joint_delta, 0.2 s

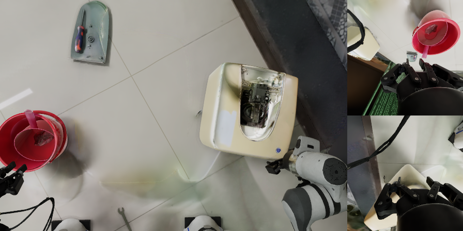R joints -121 76 116 -131 -62 80 -15, 372 -549 291, -1 1 -100, -51 86 1, 87. L joints 36 -55 -5 -157 -45 114 54, 366 361 400, 54 -35 -76, 20 94 -29, 40. Camera 500 -78 1336, 3 -7 -100, 0 -100 7

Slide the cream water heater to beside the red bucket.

R504499518457525519566499 L500500500500500500500501
